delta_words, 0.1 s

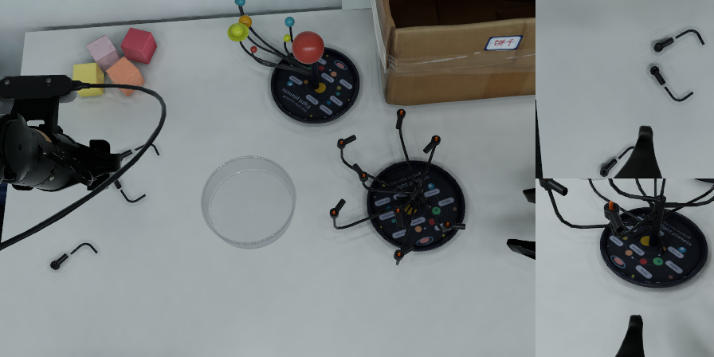R 220 820 298, -77 54 34, 40 0 92, 59. L -303 742 355, 1 94 33, 100 0 -5, 59. Camera 884, -10 91 41, 99 11 0

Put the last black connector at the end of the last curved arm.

done
